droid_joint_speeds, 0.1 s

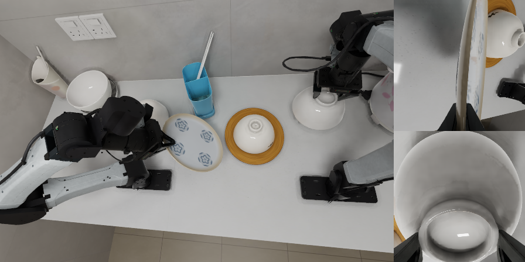R joints 6 89 71 -72 0 16, 263 -283 128, -1 -1 -100, -17 -99 1, 65. L joints -58 35 51 -72 4 -83, 73 169 206, 24 -51 -82, 33 -76 57, 7. Camera -114 -9 727, 39 18 -90, 8 -98 -16

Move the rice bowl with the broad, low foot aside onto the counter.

[-0.03, 0.01, -0.10, 0.11, 0.00, -0.03, 0.75, 0.00, 0.00, 0.00, 0.00, 0.00, 0.00, 1.00]
